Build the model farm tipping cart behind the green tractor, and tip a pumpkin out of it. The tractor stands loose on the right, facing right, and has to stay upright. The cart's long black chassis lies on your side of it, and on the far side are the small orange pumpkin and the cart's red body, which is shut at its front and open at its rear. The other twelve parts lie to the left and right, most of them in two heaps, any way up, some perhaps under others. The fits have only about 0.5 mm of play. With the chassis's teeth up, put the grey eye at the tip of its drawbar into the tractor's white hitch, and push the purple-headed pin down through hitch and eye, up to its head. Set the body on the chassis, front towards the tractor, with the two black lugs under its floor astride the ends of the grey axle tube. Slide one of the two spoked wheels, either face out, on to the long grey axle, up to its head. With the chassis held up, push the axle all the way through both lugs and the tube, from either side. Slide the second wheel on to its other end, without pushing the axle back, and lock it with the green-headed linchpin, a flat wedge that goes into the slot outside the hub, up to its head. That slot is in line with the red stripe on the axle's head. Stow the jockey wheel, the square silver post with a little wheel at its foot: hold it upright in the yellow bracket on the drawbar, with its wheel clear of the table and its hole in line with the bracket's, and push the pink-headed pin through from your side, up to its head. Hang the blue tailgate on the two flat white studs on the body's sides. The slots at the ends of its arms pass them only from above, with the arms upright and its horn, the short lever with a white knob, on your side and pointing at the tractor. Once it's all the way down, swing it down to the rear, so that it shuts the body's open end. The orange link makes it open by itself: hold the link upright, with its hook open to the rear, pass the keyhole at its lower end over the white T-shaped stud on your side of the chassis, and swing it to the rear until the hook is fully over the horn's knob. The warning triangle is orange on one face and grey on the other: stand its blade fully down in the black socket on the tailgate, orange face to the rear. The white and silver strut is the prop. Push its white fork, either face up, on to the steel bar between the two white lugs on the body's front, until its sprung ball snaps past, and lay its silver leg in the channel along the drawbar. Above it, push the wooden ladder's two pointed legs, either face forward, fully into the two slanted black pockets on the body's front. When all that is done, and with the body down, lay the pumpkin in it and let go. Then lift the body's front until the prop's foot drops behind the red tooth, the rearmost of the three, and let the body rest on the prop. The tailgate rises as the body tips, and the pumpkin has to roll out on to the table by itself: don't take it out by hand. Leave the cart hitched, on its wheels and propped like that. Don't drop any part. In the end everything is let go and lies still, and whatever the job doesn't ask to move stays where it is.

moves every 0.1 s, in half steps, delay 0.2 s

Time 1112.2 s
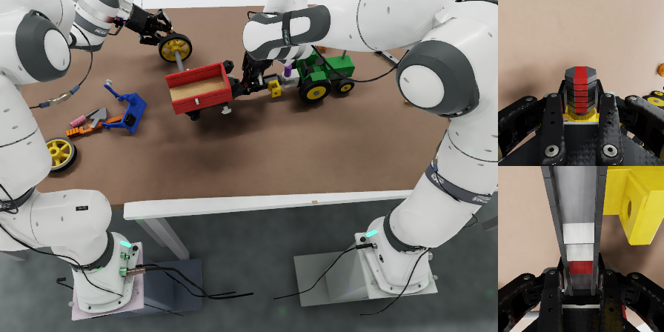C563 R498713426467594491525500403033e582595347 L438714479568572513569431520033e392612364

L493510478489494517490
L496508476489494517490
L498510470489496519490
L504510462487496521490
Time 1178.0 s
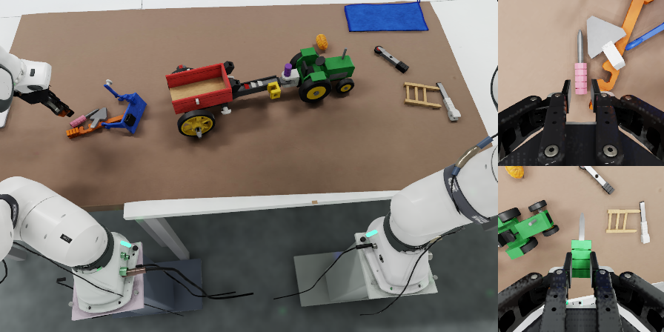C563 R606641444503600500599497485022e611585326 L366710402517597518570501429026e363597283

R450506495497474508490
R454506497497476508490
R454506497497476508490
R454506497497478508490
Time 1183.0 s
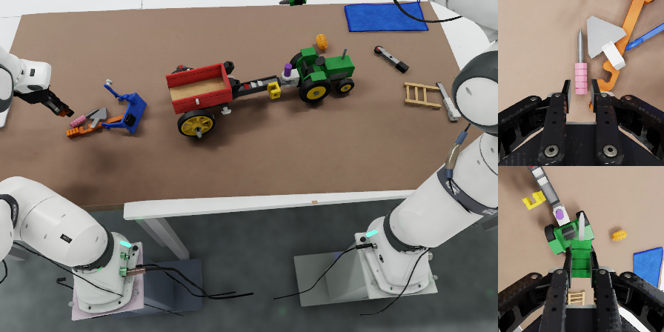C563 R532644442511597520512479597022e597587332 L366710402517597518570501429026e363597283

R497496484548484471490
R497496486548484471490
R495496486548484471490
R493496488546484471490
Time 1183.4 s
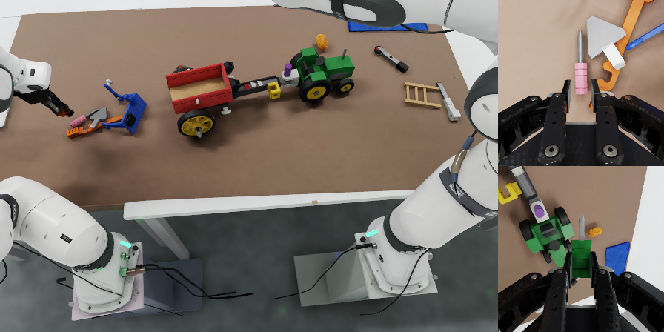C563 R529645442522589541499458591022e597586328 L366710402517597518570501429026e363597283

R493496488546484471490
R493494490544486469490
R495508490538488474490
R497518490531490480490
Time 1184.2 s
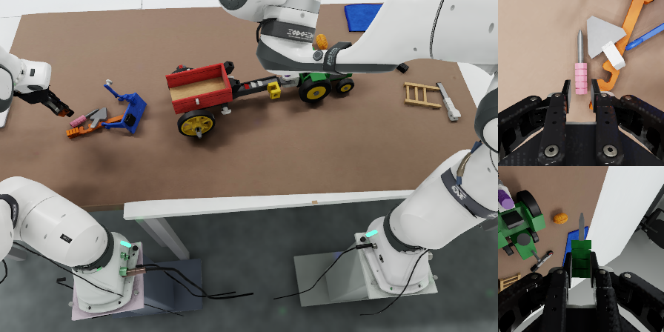C563 R525651440535566567476437574022e597586325 L366710402517597518570501429026e363597283

R500506502512498499490
R500506502510498499490
R498506502510496499490
R496508504510496501490
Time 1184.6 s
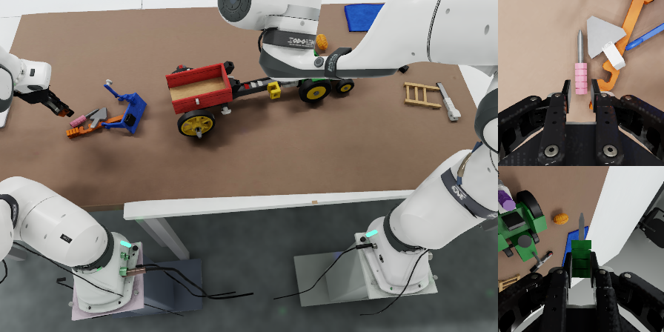C563 R526654440535565568476436573022e597586325 L366710402517597518570501429026e363597283

R496510504510496501490
R498510504510498501490
R498504506508498499490
R498500506508498499490
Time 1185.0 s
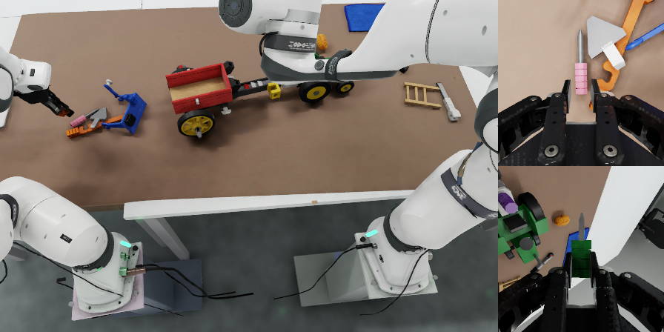C563 R526656440534565568476436573022e597586325 L366710402517597518570501429026e363597283

R498494506510498499490
R498492506510498501490
R498490506510498501490
R498492506510498501490
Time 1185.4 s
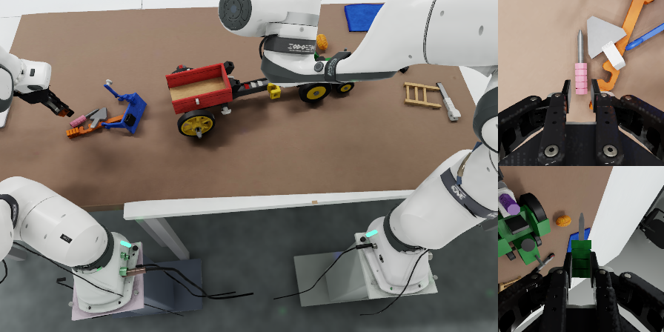C563 R526657440535564568476436573022e596586325 L366710402517597518570501429026e363597283

R498494504508498501490
hold
R502496500
R504496502
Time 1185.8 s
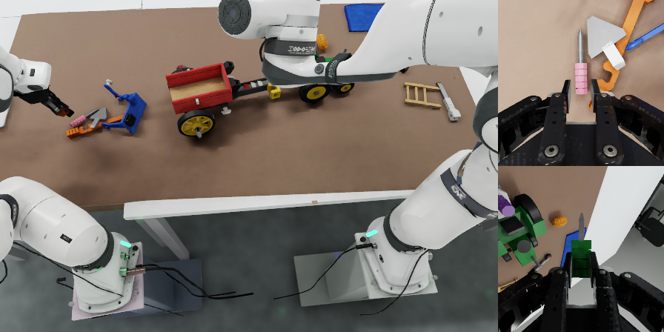C563 R525657440534562570475434571022e596586325 L366710402517597518570501429026e363597283

R506496500
R504496500
R504496498
R502496496
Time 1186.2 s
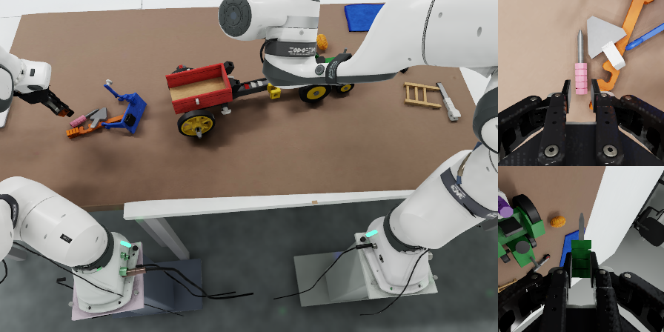C563 R525657441534562571475433570022e596586325 L366710402517597518570501429026e363597283

R502496496
R502496496
R502496496
R502498496
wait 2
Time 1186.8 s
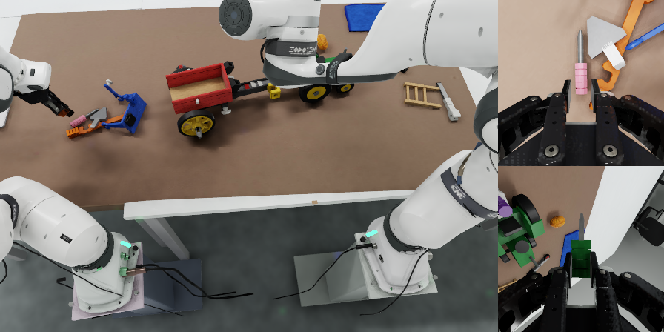C563 R525656441534561571476433570022e596586325 L366710402517597518570501429026e363597283

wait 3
R492504493498494496490
R485506487498490494490
R466512472497478488490
R451516459497468482490
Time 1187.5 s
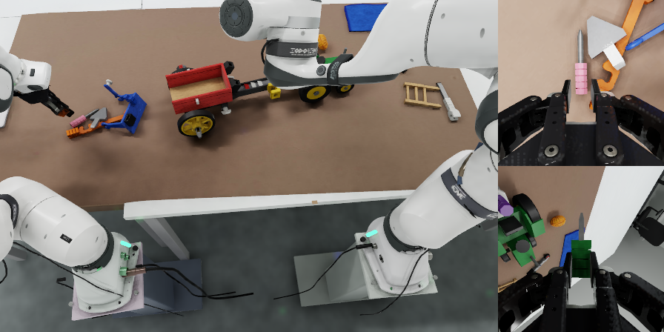C563 R525656440534561571475433570022e597586324 L366710402517597518570501429026e363597283

R439520448497458478490
R434522440500454474490
R432522435500452472490
R432522435502452470490
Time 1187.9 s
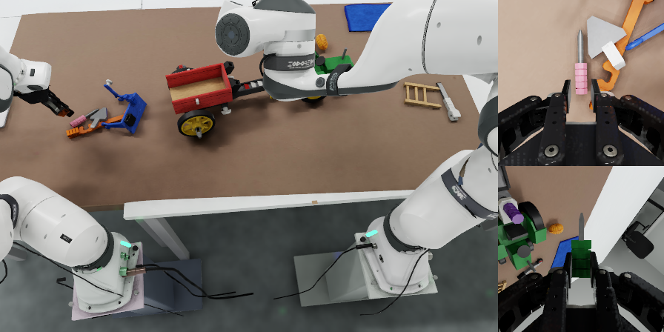C563 R516660433526560576457437564022e597586323 L366710402517597518570501429026e363597283

R432522435502452470490
R432520437504454470490
R432520437506454470490
R430520439506454468490
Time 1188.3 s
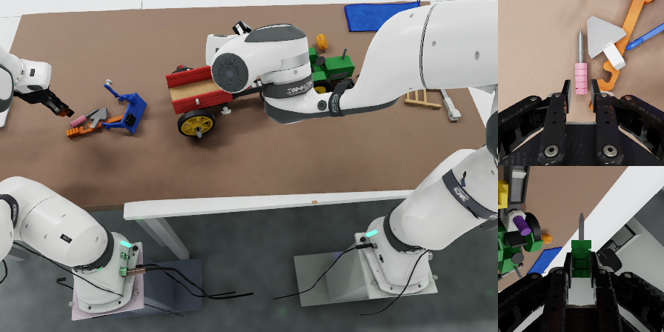C563 R506664424515556582434444550022e597586321 L366710402517597518570501429026e363597283

R430520439508454468490
R428522439508456466490
R426522441510456467490
R422526441512458467490
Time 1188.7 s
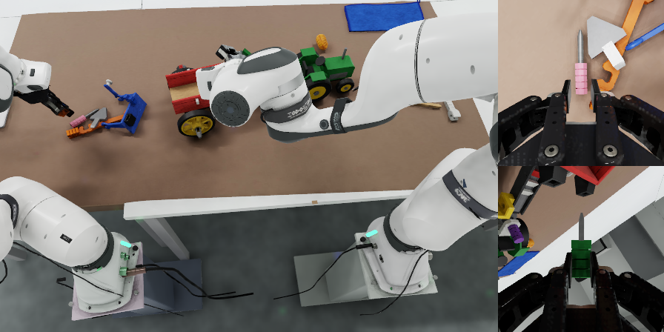C563 R496667414503551586417453530022e596586319 L366710402517597518570501429026e363597283

R418530443512458467490
R413534444512460467490
R411536444514460465490
R409538446516460465490
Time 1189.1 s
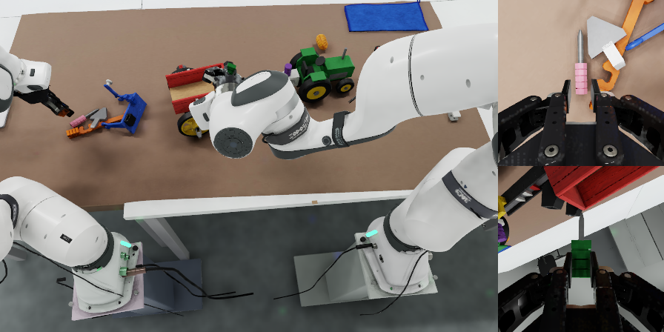C563 R486670404491545589406466508022e594586319 L366710402517597518570501429026e363597283

R409538446518462465490
R411536444518464465490
R419540453518470469490
R424544459518474471490
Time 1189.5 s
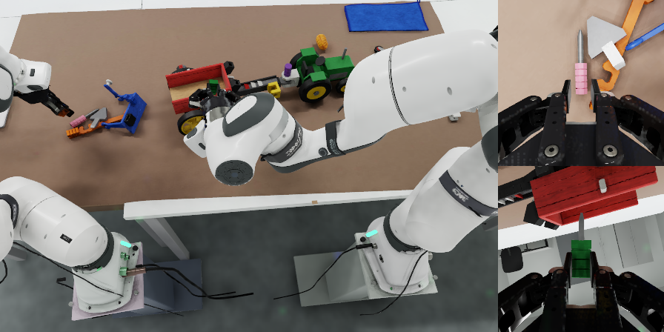C563 R477674396480540589403480488022e590587320 L366710402517597518570501429026e363597283

R437560476513484479490
R449568489509492487490
R458558499507496492490
R462552506
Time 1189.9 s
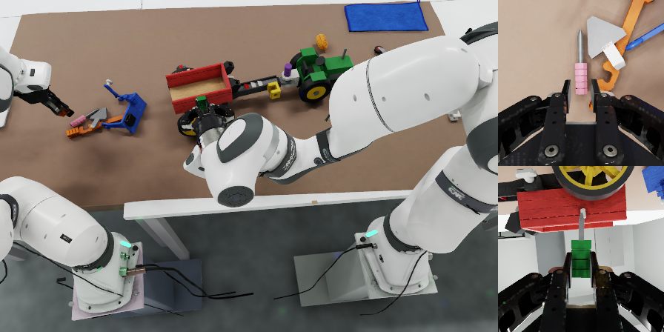C563 R470682388472536589404495472022e585588323 L366710402517597518570501429026e363597283

R466546506
R470538506
R470534504
R470530504
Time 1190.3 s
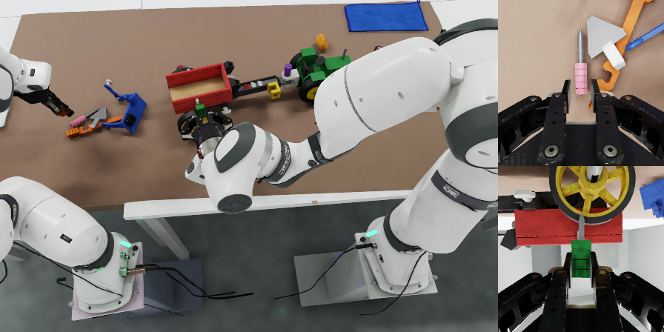C563 R469689388472536589404497470022e580590326 L366710402517597518570501429026e363597283

R470526504
R472524504
R472524504
R472520506
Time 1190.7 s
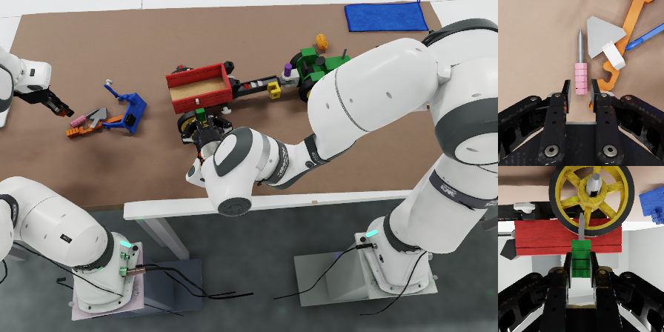C563 R468693388472536589404497470022e578591328 L366710402517597518570501429026e363597283

R472520506
R472518506
R472514506
R474510504
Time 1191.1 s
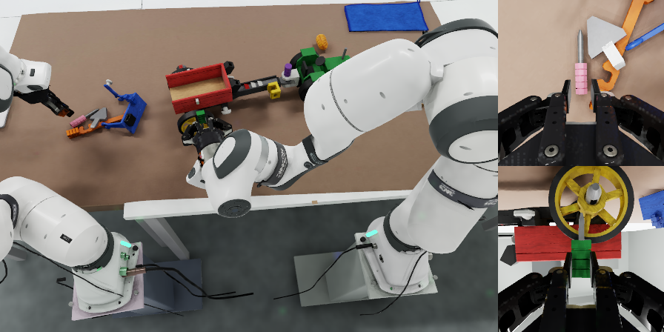C563 R468695388472536589405497470022e576592328 L366710402517597518570501429026e363597283

R474508504
R474506504
R476508504
R482510505
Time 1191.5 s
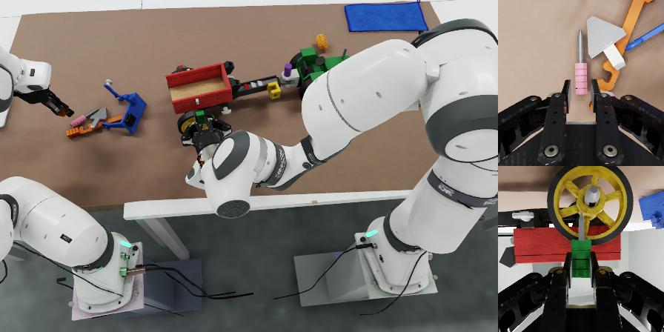C563 R467695388472535589404497471022e575593329 L366710402517597518570501429026e363597283

R492508505
R498504506
R504498502
R506492500
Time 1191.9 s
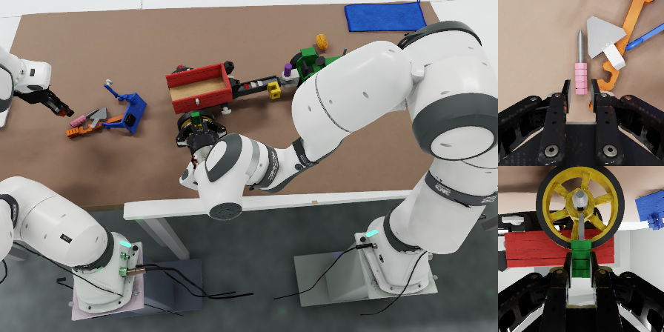C563 R464697389473535590404497472022e572594331 L366710402517597518570501429026e363597283

R506492498
R506492498
R506492498
R506492498
R506492498
R506492498
R506494498
R506498498
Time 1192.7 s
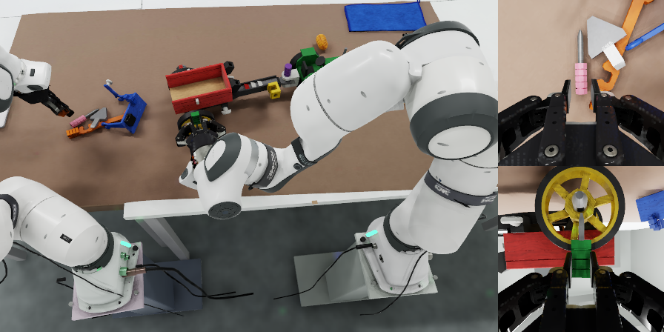C563 R464697389473535590404496472022e571594331 L366710402517597518571501429026e363597283

R506500498
R506502496
R504504498
R502502498
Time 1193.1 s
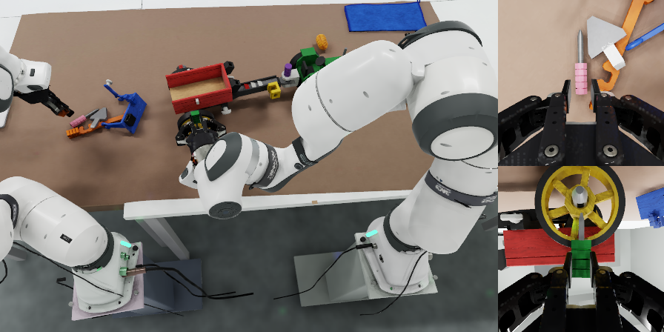C563 R464696389472534590404496472022e572594330 L366710402517597518571501429026e363597283

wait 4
R498502500500502498490
R496502498502502496490
R494504498502502494490
R494504498505502492490
R494504500505504492490
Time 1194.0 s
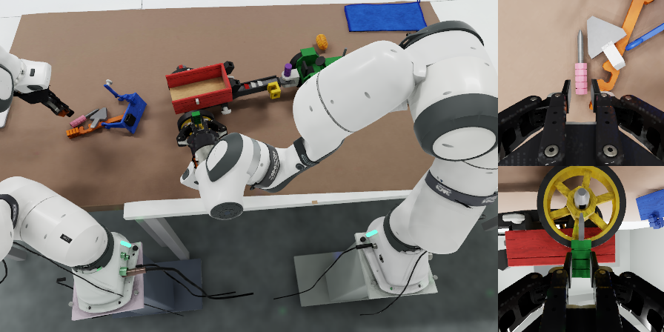C563 R465696388472535590404497471022e572594330 L366710402517597518571501429026e363597283

R494504502505504492490
R496506502503504492490
R496508504502504494490
R496508504500504494490
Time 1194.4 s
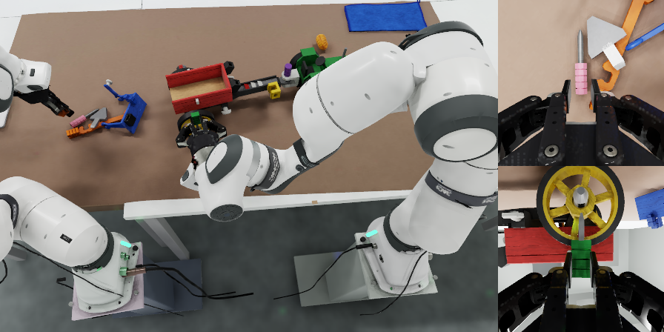C563 R464695388472534590404498471022e572594330 L366710402517597518571501429026e363597283

R494510504500504496490
R492510501
R490510501
R492508499
